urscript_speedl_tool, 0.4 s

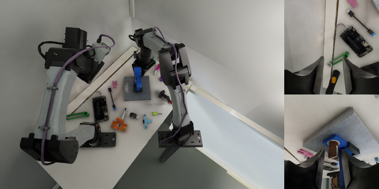R -11 782 534, -8 99 -8, 77 1 -63, 32. L -221 593 404, 4 86 51, 79 28 -55, 36. Camera 837, 1 88 47, 100 -1 0

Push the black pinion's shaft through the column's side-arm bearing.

speedl(in_tool([0.005, 0.026, -0.116, 0.08, 0.28, -0.23]), a=5) # right
rq_move(158) # right
speedl(in_tool([0.000, 0.000, 0.000, 0.00, 0.00, 0.00]), a=5) # left
rq_move(152) # left
